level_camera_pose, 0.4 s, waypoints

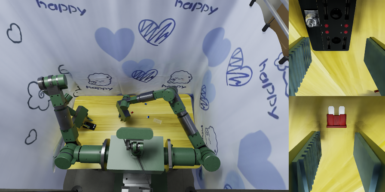R -197 1222 505, -25 96 -13, 48 1 -88, 31. L -444 1206 453, 41 91 -10, 26 -1 97, 50. Camera 1252, 0 86 50, 100 1 0
R451806376475596487548501412031 L389802363541591490526499597050

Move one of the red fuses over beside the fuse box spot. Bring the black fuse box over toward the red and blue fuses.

R451810377475596487548501412030 L391806362541591489526500597048
